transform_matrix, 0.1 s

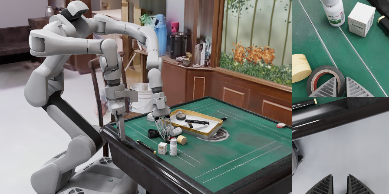R 446 -390 150, 14 -4 -99, 62 -78 11, 22. L 564 -94 24, 32 -34 -88, -88 -44 -15, 12. Camera 1032 -1661 847, -33 88 -34, 94 35 0
right matrix: 0.772 0.621 0.136 0.446 0.631 -0.775 -0.038 -0.390 0.082 0.115 -0.990 0.150; gripper: 0.022
left matrix: 0.338 -0.884 0.324 0.564 -0.829 -0.442 -0.341 -0.094 0.445 -0.154 -0.882 0.024; gripper: 0.012

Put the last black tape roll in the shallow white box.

right matrix: 0.772 0.621 0.135 0.446 0.630 -0.776 -0.037 -0.390 0.081 0.114 -0.990 0.150; gripper: 0.023
left matrix: 0.337 -0.883 0.325 0.565 -0.829 -0.442 -0.341 -0.094 0.445 -0.155 -0.882 0.036; gripper: 0.000
